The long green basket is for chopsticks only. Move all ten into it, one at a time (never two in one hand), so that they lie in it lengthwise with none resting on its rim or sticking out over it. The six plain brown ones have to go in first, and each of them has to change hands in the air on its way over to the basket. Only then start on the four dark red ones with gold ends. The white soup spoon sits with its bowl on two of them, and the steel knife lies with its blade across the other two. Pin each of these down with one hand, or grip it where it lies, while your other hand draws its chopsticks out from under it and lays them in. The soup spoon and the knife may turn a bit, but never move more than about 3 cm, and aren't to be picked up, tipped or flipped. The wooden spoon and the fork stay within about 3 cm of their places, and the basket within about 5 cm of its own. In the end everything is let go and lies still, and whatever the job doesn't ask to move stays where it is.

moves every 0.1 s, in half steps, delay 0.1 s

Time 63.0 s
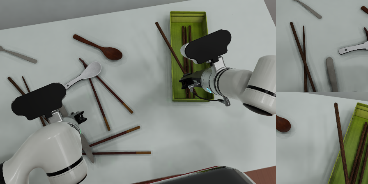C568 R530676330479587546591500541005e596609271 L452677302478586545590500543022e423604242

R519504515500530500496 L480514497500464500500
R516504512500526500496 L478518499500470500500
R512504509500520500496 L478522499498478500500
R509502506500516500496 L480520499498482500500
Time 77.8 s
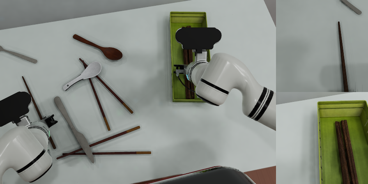C568 R533690344500586552600501499005e578615273 L429694304474586543586500552021e418608229

R503510495496498499510 L504508501500502500491
R502502499498500500507 L504506499498502500481
L507506498498502500486
R502478500 L506504499500500500494
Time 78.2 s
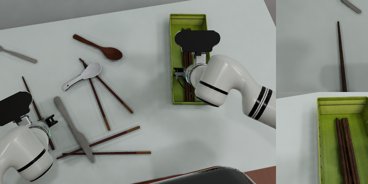C568 R533691343500587550600500499015e578614275 L429695305474586543586500551006e418608230

R502456500 L506504499500500500495
R500428502502494500500 L507482496498500500495
R499416498502490499500 L508460492
R494436492500480498517 L514436495502508500495
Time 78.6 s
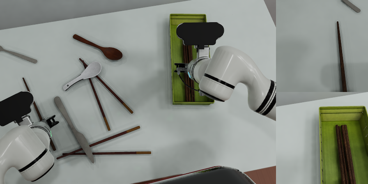C568 R533681342499587550600500501015e581612276 L431693304474587543586501551006e418607230

R489462487500470500517 L516430494502516500495
R497484489500478500511 L512450495500512500495
R497490487500476498500 L517472498500520502495
R487488478500466500500 L535482500500534500495
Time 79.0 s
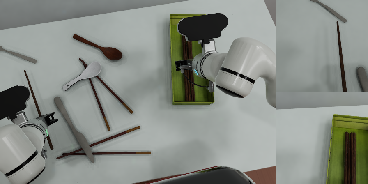C568 R531674340492587549599500516031e586609278 L433683303477586545589500545006e414604230

R485486478500462500500 L543484500500540498495
R491488479500462500500 L539486501500538500495
R489486479500462500500 L539490499500538500495
R491486477500462500500 L543488502500540500495
